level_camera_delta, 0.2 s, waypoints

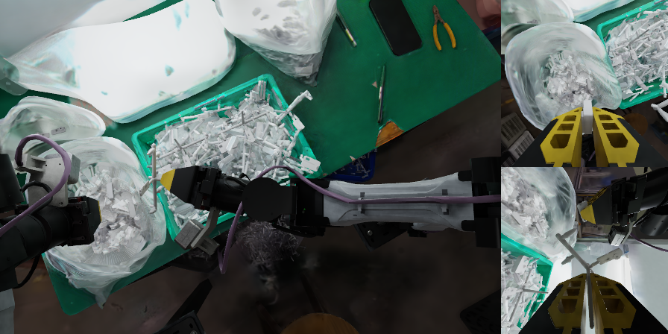R -135 525 66, -97 9 23, -9 -100 0, 4. L -275 538 16, 2 97 25, 99 -5 10, 11. Camera 749, 0 99 17, 100 0 0

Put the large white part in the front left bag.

R499499498500499500496 L485538497495493504489
